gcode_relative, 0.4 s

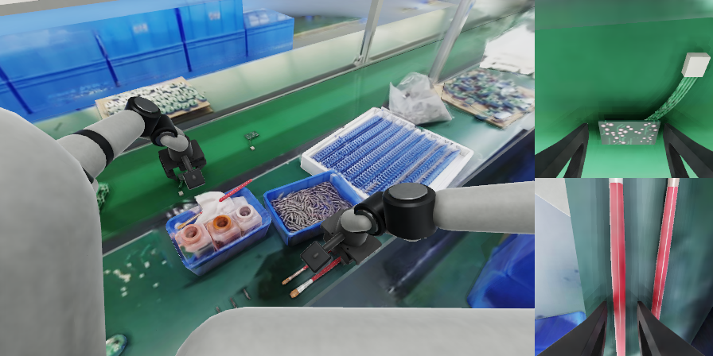R 344 -96 12, 1 0 -100, 82 57 1, 24. L 599 296 9, 18 11 -98, -51 86 0, 60. Base. Camera 63 60 539, 70 1 -71, 1 -100 0

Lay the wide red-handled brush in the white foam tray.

T1 G91 G1 X0.3 Y-0.5 Z3.7 A-0.2 B0.2 C-0.1 S13.5
T2 G91 G1 X0.0 Y1.2 Z-0.1 A0.0 B-0.1 C0.3 S49.7
M100 (base) 0.0 0.0 -0.1
